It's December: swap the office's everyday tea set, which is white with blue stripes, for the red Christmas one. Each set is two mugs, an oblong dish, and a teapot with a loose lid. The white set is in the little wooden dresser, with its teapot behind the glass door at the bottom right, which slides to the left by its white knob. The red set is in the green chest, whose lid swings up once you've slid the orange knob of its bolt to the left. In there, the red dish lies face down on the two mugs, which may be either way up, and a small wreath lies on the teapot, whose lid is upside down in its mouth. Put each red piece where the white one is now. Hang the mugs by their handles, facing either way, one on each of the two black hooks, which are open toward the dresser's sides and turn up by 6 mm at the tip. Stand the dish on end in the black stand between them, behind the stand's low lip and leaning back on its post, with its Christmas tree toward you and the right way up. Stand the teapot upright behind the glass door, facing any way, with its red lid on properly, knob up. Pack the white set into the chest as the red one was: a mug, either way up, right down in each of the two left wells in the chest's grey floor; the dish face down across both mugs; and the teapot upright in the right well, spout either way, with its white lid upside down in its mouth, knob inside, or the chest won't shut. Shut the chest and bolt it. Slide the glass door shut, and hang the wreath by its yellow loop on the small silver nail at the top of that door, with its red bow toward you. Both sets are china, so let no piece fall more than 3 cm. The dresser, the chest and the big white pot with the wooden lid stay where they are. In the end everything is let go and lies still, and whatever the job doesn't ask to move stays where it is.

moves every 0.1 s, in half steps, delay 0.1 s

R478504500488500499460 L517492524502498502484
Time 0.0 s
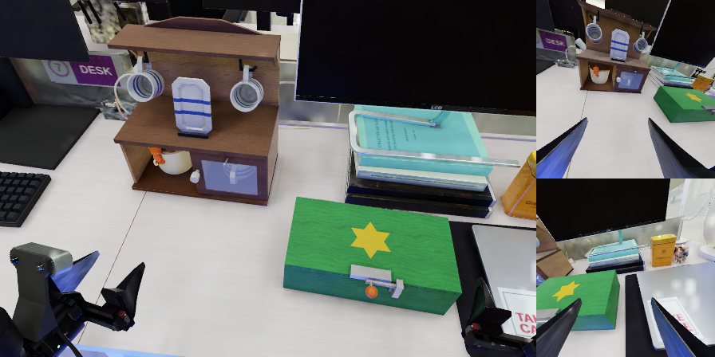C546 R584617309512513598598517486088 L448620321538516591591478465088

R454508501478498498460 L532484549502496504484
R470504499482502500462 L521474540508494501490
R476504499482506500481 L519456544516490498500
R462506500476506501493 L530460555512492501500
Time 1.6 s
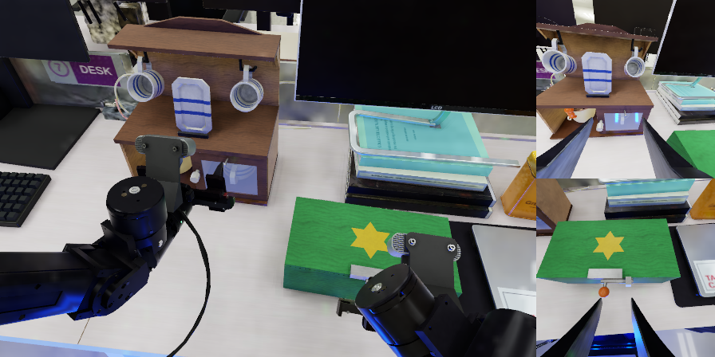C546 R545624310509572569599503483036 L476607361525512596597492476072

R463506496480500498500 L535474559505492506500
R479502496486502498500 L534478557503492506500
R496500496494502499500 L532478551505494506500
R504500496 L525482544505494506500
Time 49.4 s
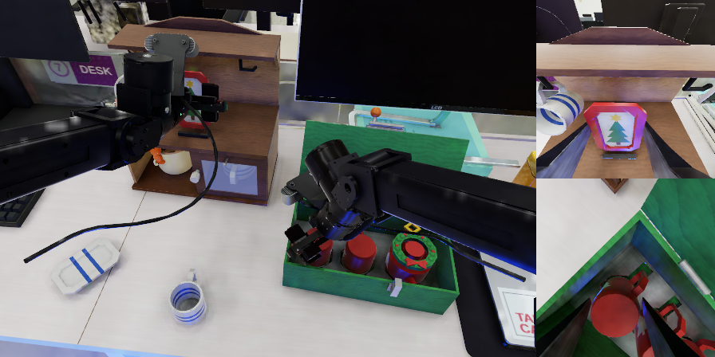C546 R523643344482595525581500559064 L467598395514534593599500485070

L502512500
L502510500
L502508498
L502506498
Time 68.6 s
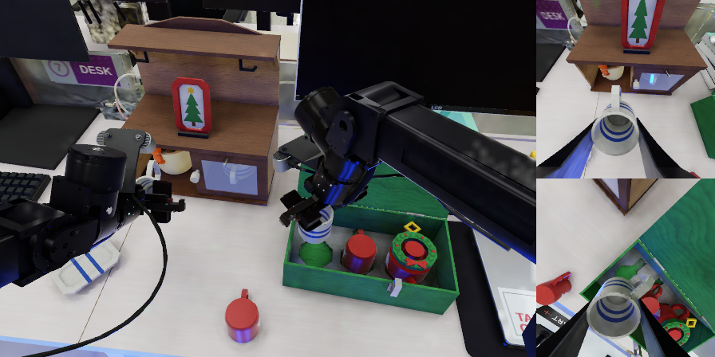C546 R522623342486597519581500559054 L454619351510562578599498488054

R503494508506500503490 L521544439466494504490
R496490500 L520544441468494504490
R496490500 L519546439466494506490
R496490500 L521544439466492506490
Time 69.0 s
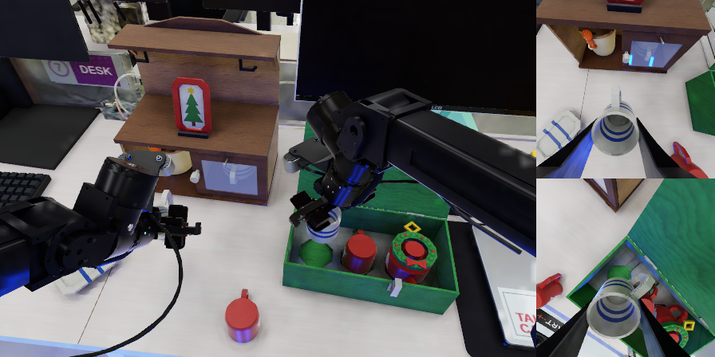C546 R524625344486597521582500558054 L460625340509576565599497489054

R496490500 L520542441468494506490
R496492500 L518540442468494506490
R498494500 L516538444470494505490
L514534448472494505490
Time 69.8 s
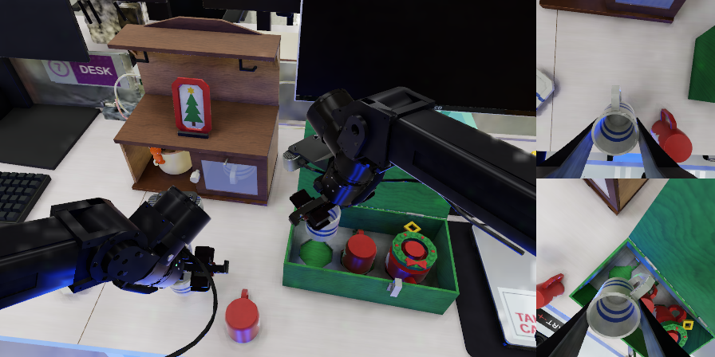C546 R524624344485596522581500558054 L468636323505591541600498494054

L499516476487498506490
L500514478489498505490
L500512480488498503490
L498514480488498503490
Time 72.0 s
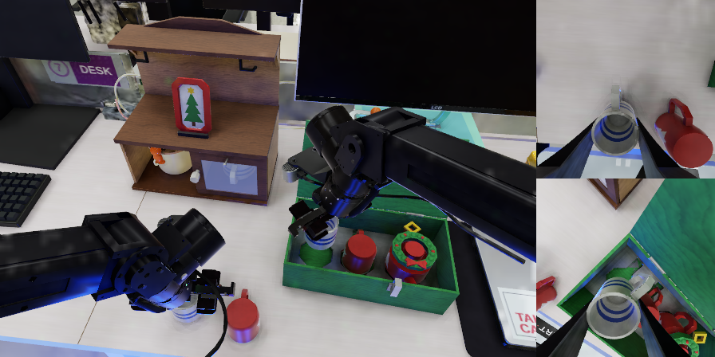C546 R524631344485596522581500558054 L469644317501595531600501495054

R498536500 L504506504
R498530500 L502502504
R498530500 L502500504
R500532498
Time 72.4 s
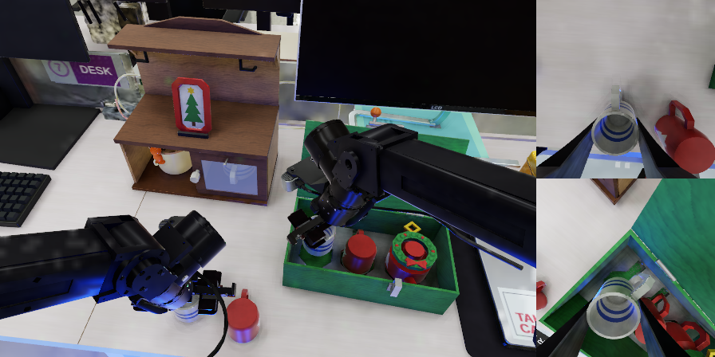C546 R524636344484596523581500558054 L469645317501595531600501495054

R500530498
R500526498
R500526498
R500528498
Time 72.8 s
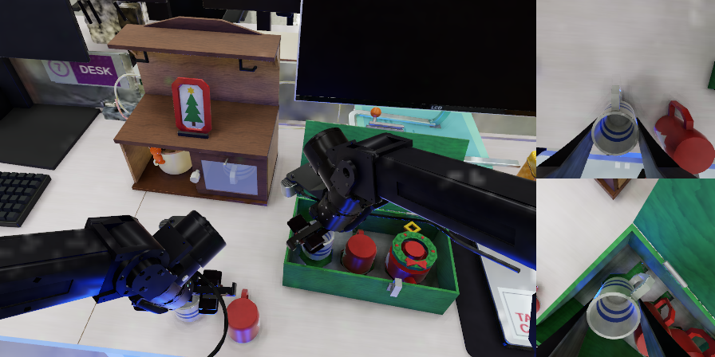C546 R524640344484596523581500558054 L470645318501595532600500495054

R500526498
R500520496
R502514496
R502512496
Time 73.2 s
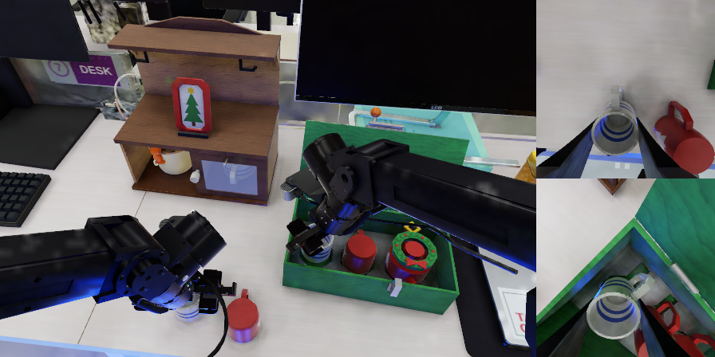C546 R523642344484596523581500558054 L470645318501595532600500495054

R500510496
R502510496
R502510498
R500510498
R500506498
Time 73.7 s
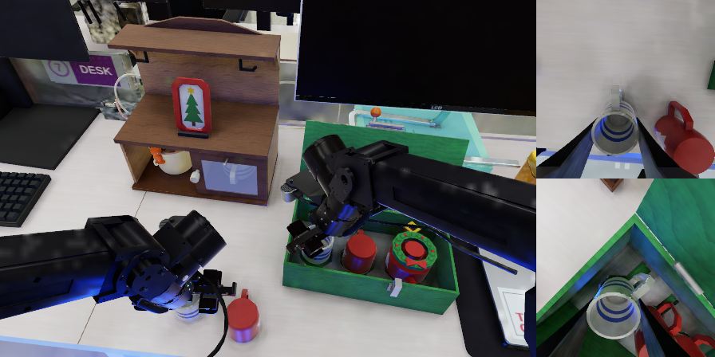C546 R524643344484596522581500558054 L470645318501595532600500495054

hold
hold
hold
R500500500498500500514 L500500500500500500517
R500500500498500500510 L500500500500500500517
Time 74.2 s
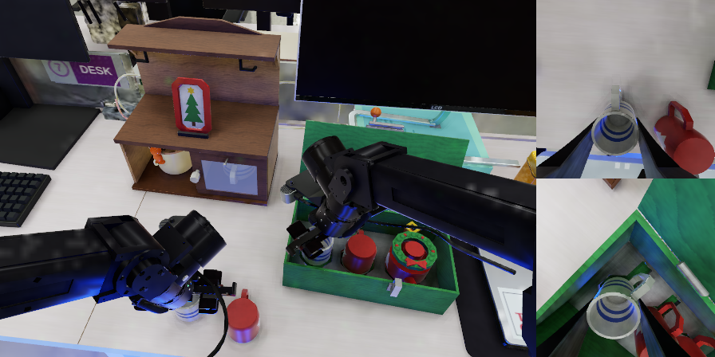C546 R524643344485596522581500558055 L470645318501595532600500495056

R500500500500500500506 L500500500500500500512
hold
hold
hold
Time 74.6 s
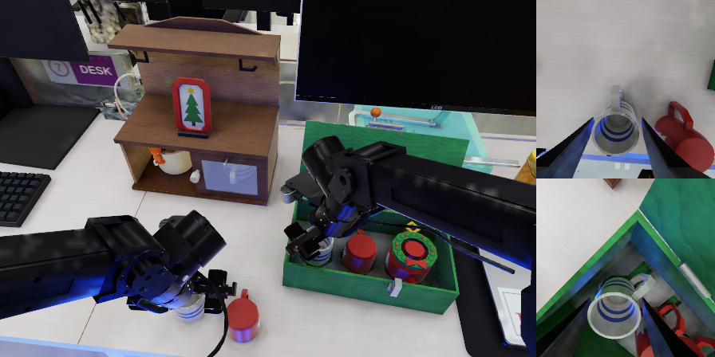C546 R523643344484596522581500558064 L470645318501595532600500495069

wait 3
R502472500 L501472488
R502444500 L500444480
R506422497 L519430476488500499505
R513418494500498500500 L539436474474500503505
R543452487498492498500 L547462473466500502500
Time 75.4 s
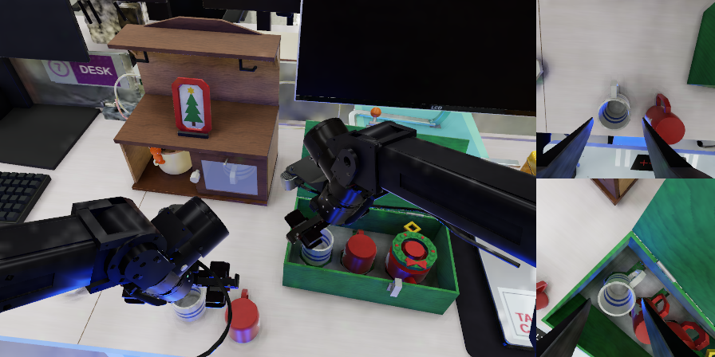C546 R524634344484596522581500558064 L473635316502596529600500494072

R566484481498486498500 L546482475464500502500
R570502482496486498500 L538492480468498504500
R555502486498486500500 L540500481470500501500
R539500488500486500500 L536506482472500501500
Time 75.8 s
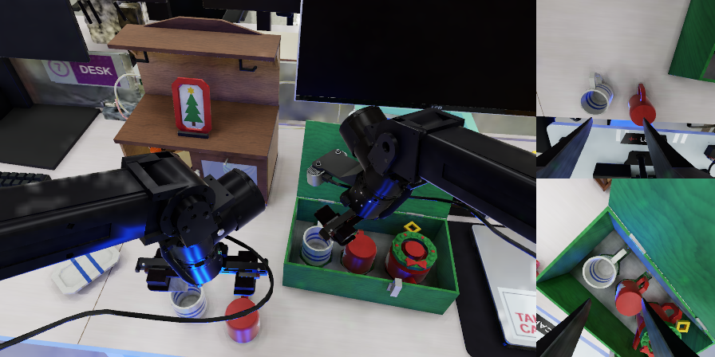C546 R535630342484597520578500563064 L482631314500599510600500495074

R531498491500488502500 L534508482476500501500
R527498493500490502500 L528504485480498500500
R516498496500494502500 L517502488488498499500
R502498498 L513502489490500501500
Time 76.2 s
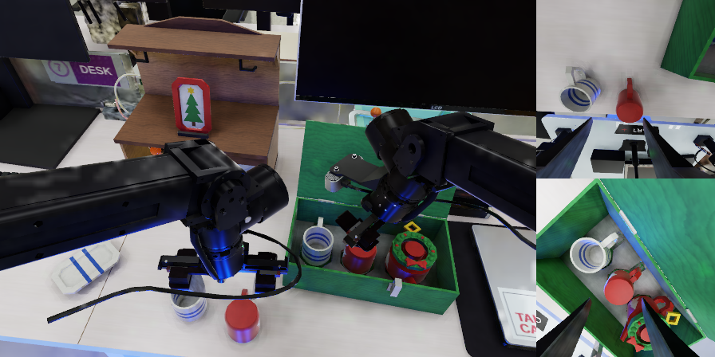C546 R542630340483597518574500567064 L488632312500600498600500495074

R496498498 L513502491488500501500
R496496498 L515504488488500499500
R496496498 L515504488488500499500
R496496498 L515504490488500499500
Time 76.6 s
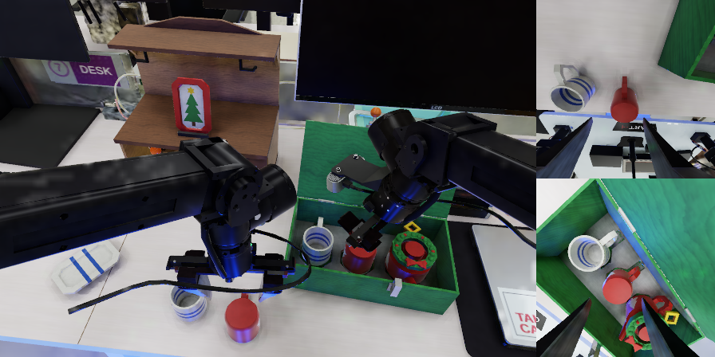C546 R542630340483597518574500567064 L490633312499600493600500495074

L515504490488500499500
L509502489490500501500
L505498491494500501500
L501498492
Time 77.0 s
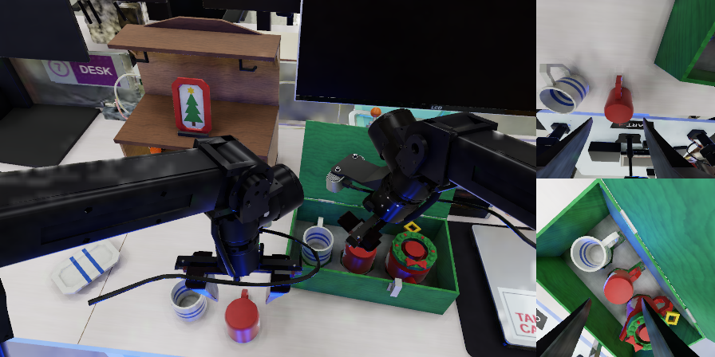C546 R542630340482597518574500568064 L492634311499599488600500495074

L501498492
L501498492
L501498492
L499498494
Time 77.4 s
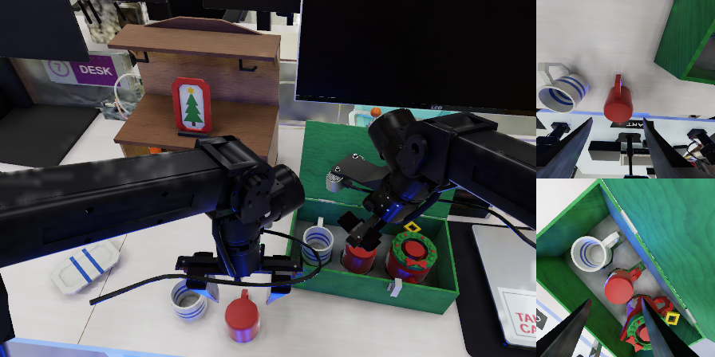C546 R542630340482597518573500568064 L493634311499599487600500495074

hold
hold
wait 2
R502522500 L500518498
R502540500 L500532496
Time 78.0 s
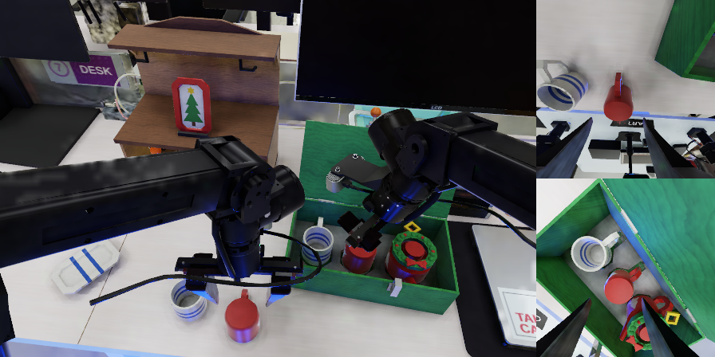C546 R542631340482597518573501568064 L492634310499599486600501495074

R500544502 L500536496
R500528504 L502522500502498498500
R500526504 L502520500
R500528504 L502520500
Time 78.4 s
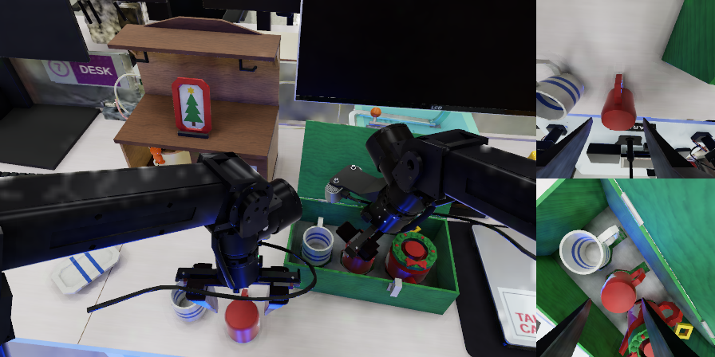C546 R542636339482597519573500568064 L492640309499599486600501495074

R500528504 L502518500
R502526502 L502516500
R502524502 L502516500
R502524502 L502518500
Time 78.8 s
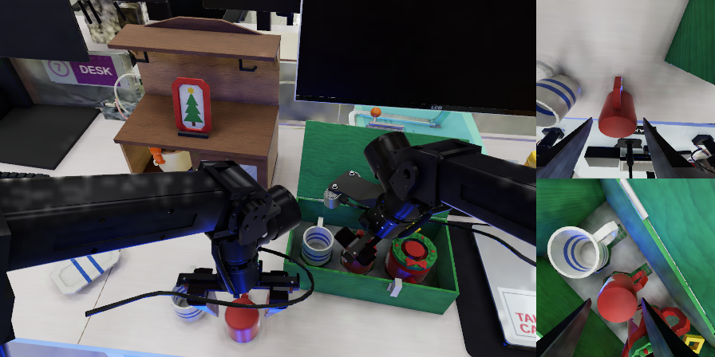C546 R542640339482597519573500568064 L492642309499599487600500496074

R500522504 L502518500
R500520502 L500516500
R502516502 L500510500
R502510502 L502506500
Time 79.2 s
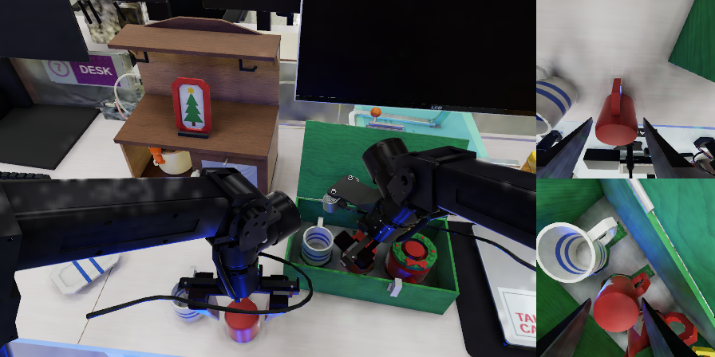C546 R542642340482597519573500568064 L492644308499599487600500496074

R502508502 L500504500
R502508500
R502508500 L500504502
R502508500
R502506500
hold
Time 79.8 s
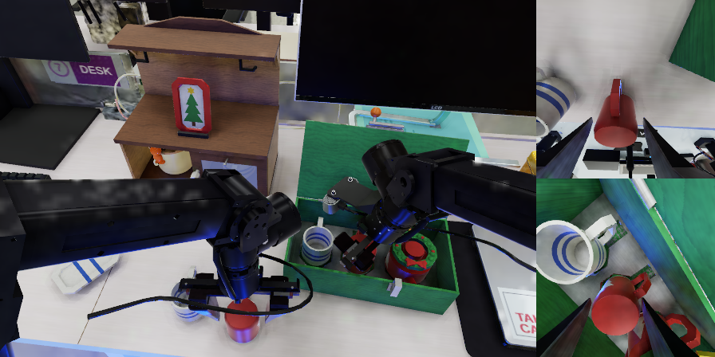C546 R542643340482597519573500568064 L492645308499599487600500496074

R500502500500500500480 L500500500500500500470
R500502500500500500480 L500500500498500500470
R500502500500500500489 L500500500500500500482
R500500500500500500491 L500500500500500500491
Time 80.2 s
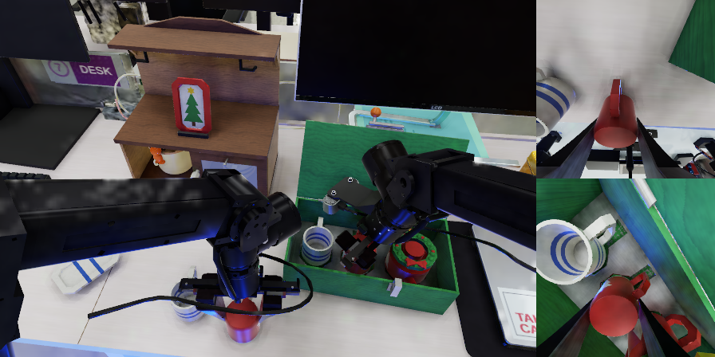C546 R542643340482597519573500568054 L492645308499599487600500496054

R500500500500500500491 L500500500500500500491
R500502500500500500491 L500500500500500500491
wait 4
L496472504502500500490
L493442509506500499490
L493442509506500499490
L482444522514502500490
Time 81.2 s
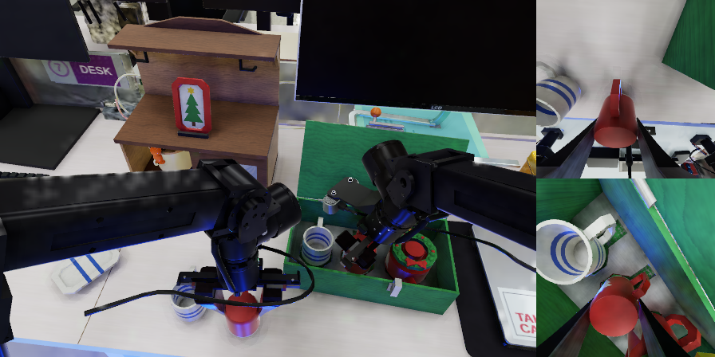C546 R542643340482597519573500568054 L492640310500599488600499496054

L473446533522502500490
L469434546530500499490
R500470500 L464424556536502498490
R500440500 L457416565540502498490
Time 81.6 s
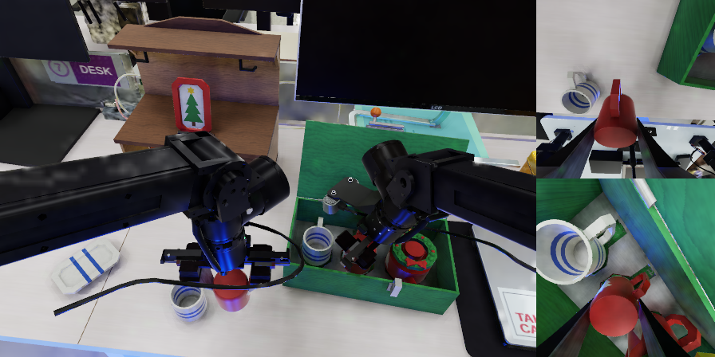C546 R542643340482597518573500568054 L488629316501600502600499496054

R500410500 L452412572544502497490
R502394498 L454412574546502497490
R487406475 L456424573548502497490
R473422457498498498490 L458430575548504497490
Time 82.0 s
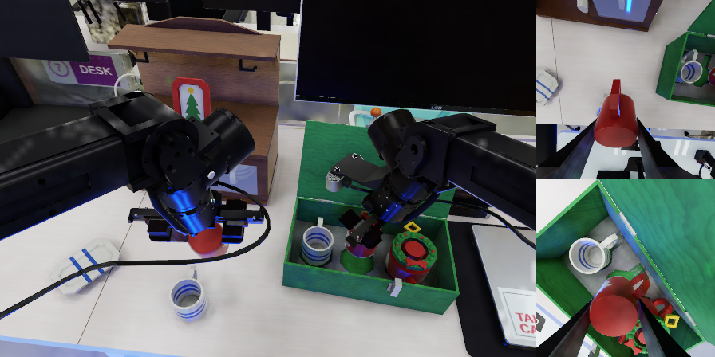C546 R541629340482596519573500568054 L479615328504596527600498495054

R457452442498496498490 L463448568542504497490
R455472439 L468462560538502498490
R455484439500498500490 L472468555536502498490
R453486441 L474470555536502498490
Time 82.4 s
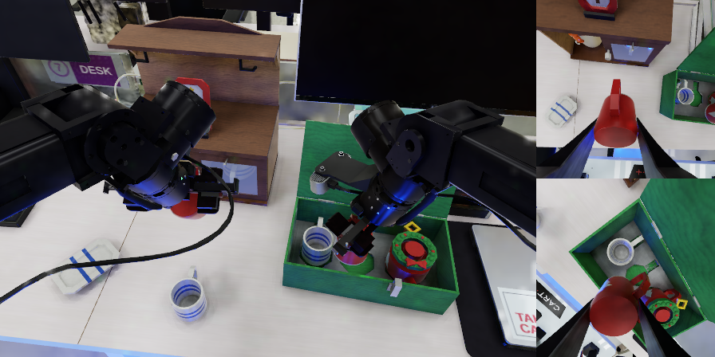C546 R533621330482597517571501571054 L472607339506587548600497493054

R451486443502500500490 L474474557536502498490
R452486445502498500490 L474476555536502496490
R448494451 L474476557538502496490
R445500456502500500490 L476476557538502496490
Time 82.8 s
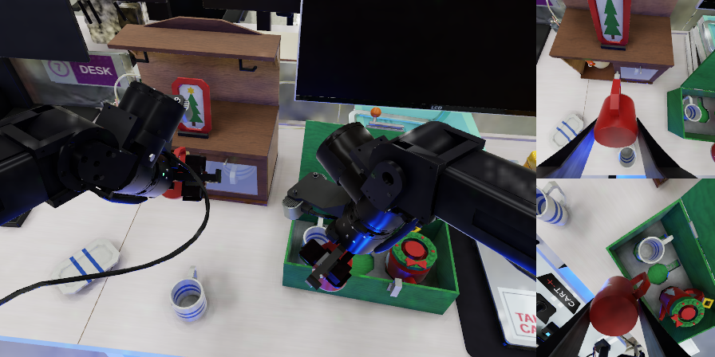C546 R523620319481597516568501573054 L466606348508577563600497491054

R441504456502498500490 L476476557538500496490
R440514468 L476474557538500496490
R439524479502498500490 L476472557538502496490
R438530485502498500490 L478470555538504496490
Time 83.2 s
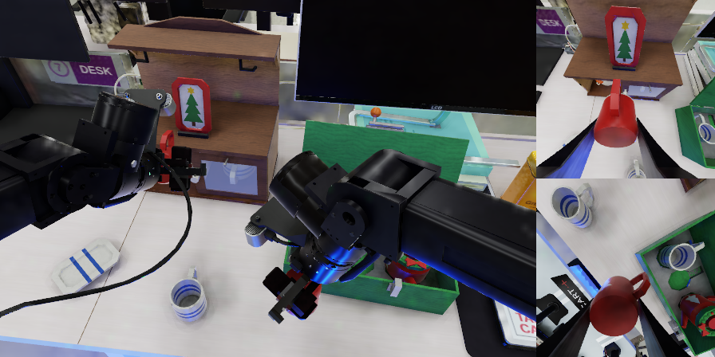C546 R511623311480597515566502575054 L461606357508564576600498491054

R439534493502498500490 L478470553540504494490
R440538503504498500490 L478468553540504494490
R441540509504498502490 L478466553540504496490
R439538511504496502490 L473466561544504495490
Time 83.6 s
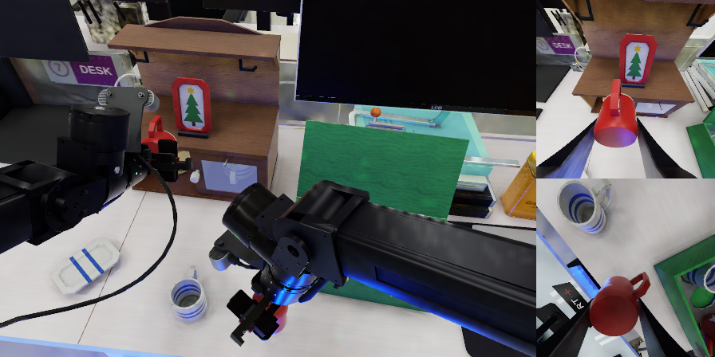C546 R500632308481597514563501578054 L455605365511548587599498489054

R437538513504496502490 L467468568548504495490
R459520511 L479466549538502496490
R483502508 L481462546540504496490
R497488508 L472462557548504495490
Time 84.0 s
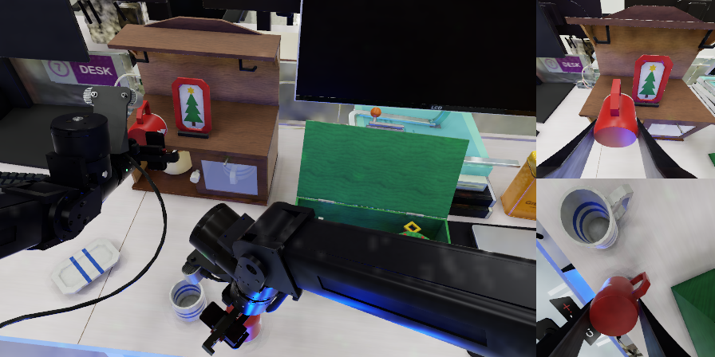C546 R491640309481597513561501579054 L449605375512530595599498488054

R497488506 L459468567552504496490
R499490506 L463460562554504496490
R499490506 L480456538542504497490
R498492504 L485456532538504498490
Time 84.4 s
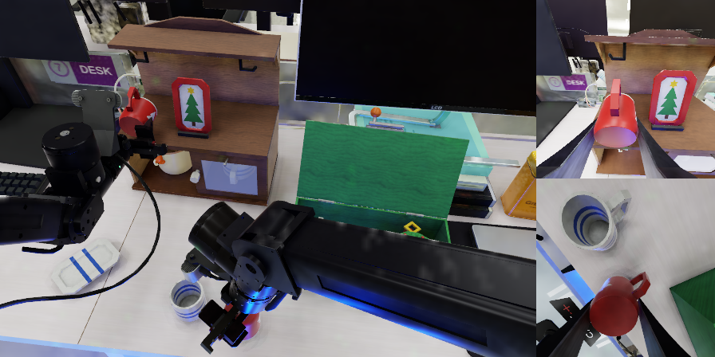C546 R491640310481597514561501579054 L442605387513507599599498487054

R500494502 L486456534536504498490
R500496500 L479466532534502498490
L483466524530502499490
L488464517526502499490
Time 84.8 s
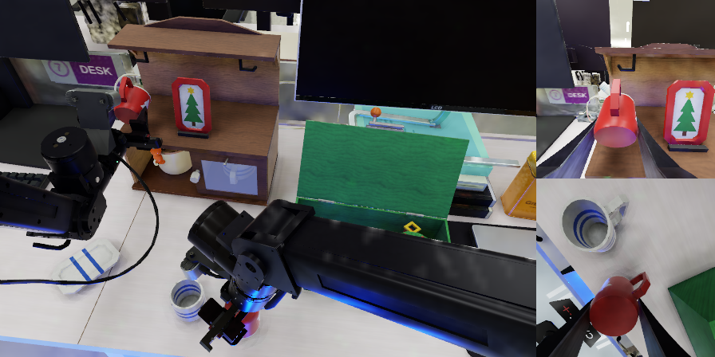C546 R491639310480597515561500579054 L438603393514492599599499486054

L491466513524502497490
L493470511520502498490
L493474511518502498490
L493474511518502498490
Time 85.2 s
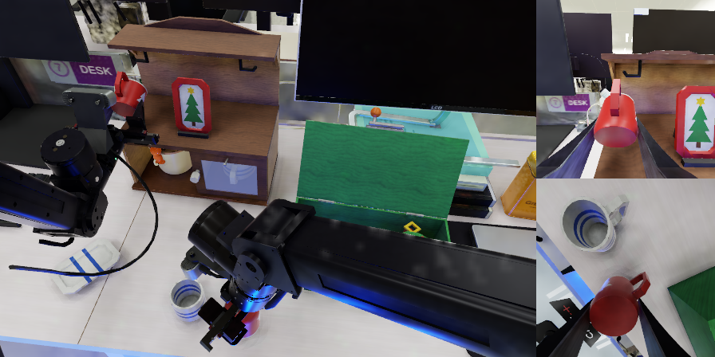C546 R491639310480597515562500579054 L436602397514483597599499485054

L493474509518502498490
L495476507516502500490
L498474502514502500490
L500476498510502499490
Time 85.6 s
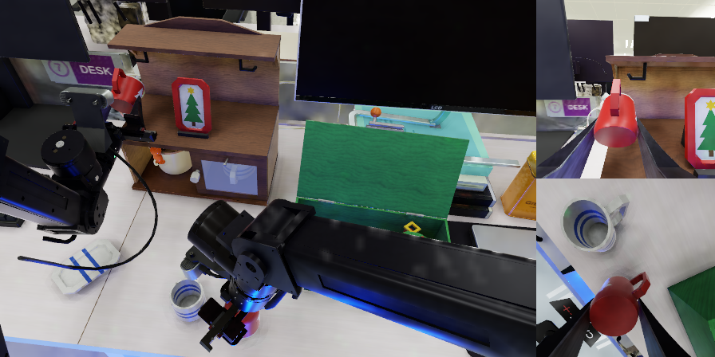C546 R491639310480597515561500579054 L435602399515478596599500485054

L502478496510502499490
L502478496508500499490
L502478496508500501490
L502480498508500501490
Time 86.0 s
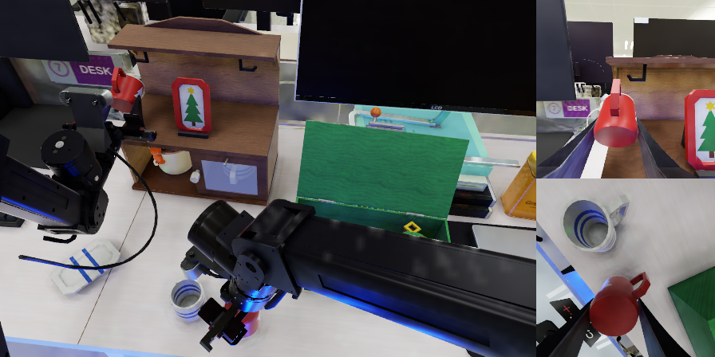C546 R491639310480597515561500579054 L435601399515477596599500484054

L502482498508500499490
L502486498
L500494498
hold
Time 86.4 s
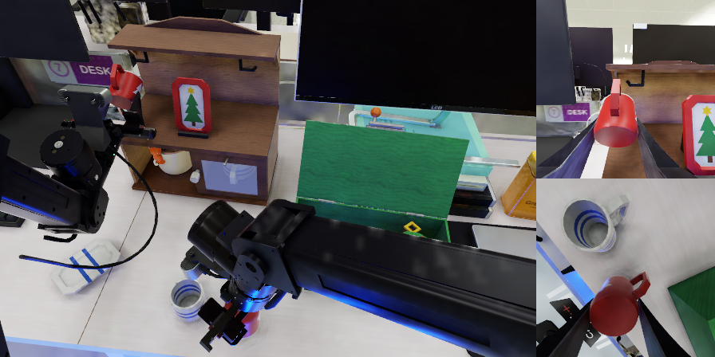C546 R491639310480597515561500579054 L435599399515474595599500484054

hold
R500506500 L501498506
R500512500 L501498512
R500516502502502502490 L502500516
R500520500 L502510518
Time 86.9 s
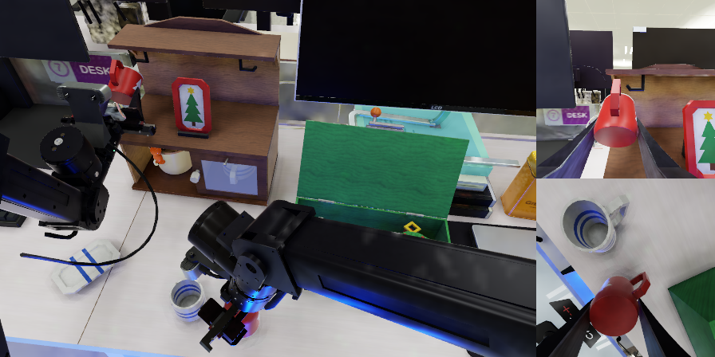C546 R491639310480597515562500579054 L435597400515472595599500484054

R500518502 L502512518
R498514502 L502512516
R500514502 L502510516496502500490
R500514500 L502510516
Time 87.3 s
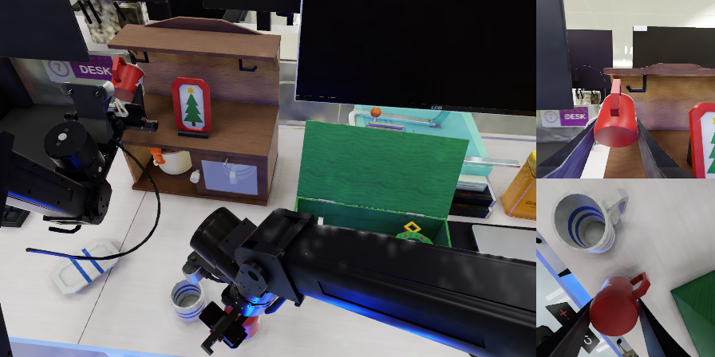C546 R491642310480597516562500578054 L436597402515472595599500484054

R500514500 L502510518
R500514500 L502510518
R502516500 L502510518
R502516500 L504512514
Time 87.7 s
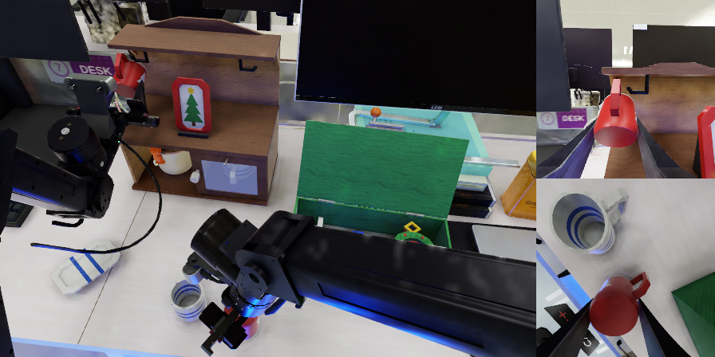C546 R491642310479596517562500578054 L436597405516472595599500484054

R502514500 L505508511
R502512500 L505502511
R502510500 L505498511
R502510500 L503500512
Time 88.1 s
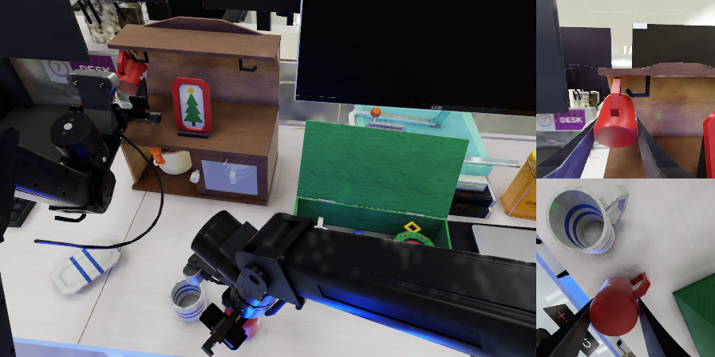C546 R491643310479596517562500578054 L437596407516472595599500483054

R502510500 L503504508
R502508500 L500506504
R500504500 L506508501
L512506501
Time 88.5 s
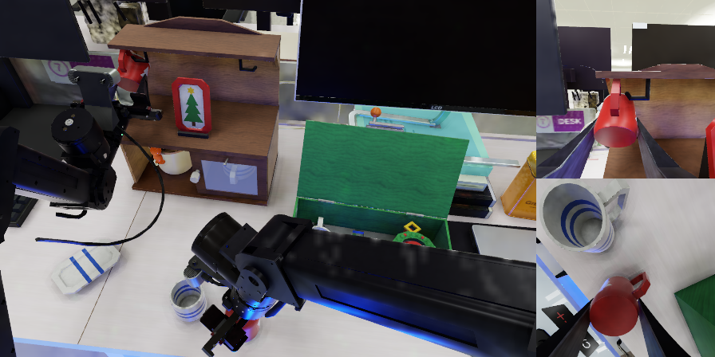C546 R491644310480597516562500578054 L437596408516473595599500483054

L514506500
L516508500
L514506498
L514506498
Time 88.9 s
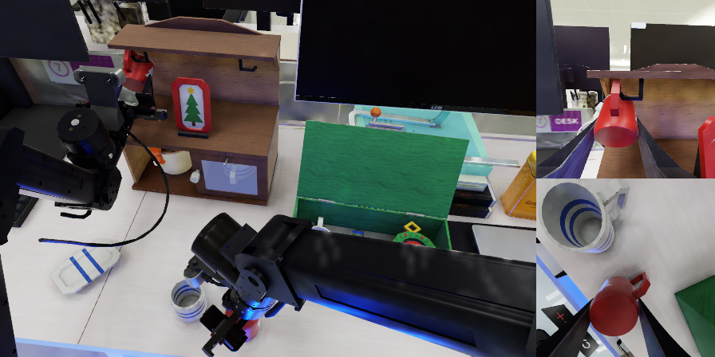C546 R491644310480597516562500578054 L440596408516473595599500483054

L512506499
L514506498
L516506496
L514504496
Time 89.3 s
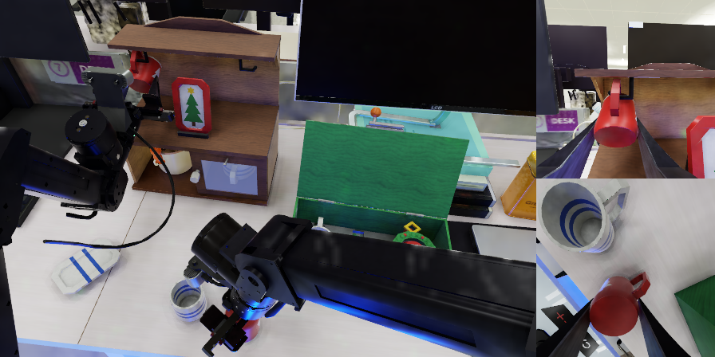C546 R491644310480597516562500578054 L443596408516473595599500483054

L506508497
L502512498
L498516496
L498516498
